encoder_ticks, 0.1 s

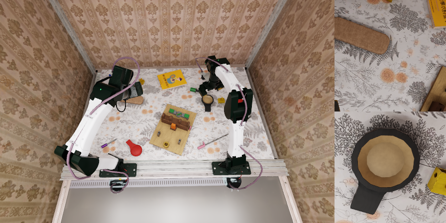R joints 10 128 120 -80 4 -13, 437 -240 115, 4 -6 -100, 38 -92 7, 92. L joints -24 76 90 -65 -14 -31, 317 208 310, 64 -3 -77, 15 -98 16, 78. Camera -169 16 958, 49 2 -87, -1 -100 -3
2162,3503,3413,1138,2089,1904,92,1774,2915,3070,1307,1892,1690,78

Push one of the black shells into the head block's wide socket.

2154,3507,3399,1159,2061,1925,93,1774,2915,3070,1307,1892,1690,78
